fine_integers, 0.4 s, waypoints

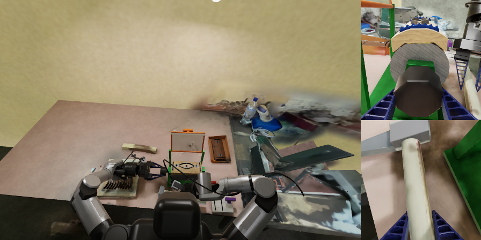R 283 -33 39, 18 50 -85, 94 -35 -1, 30. L 405 73 106, 0 -100 0, -100 0 10, 54. Camera -91 -22 1077, 70 -1 -71, 2 -100 3
28264,-3273,3896,-22616,-15587,-6322,3038,40535,7284,10619,12522,-11389,11353,5426

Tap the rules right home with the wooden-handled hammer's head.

28280,-2951,3433,-22519,-15609,-6412,1336,40561,7296,10620,12520,-11389,11345,2956
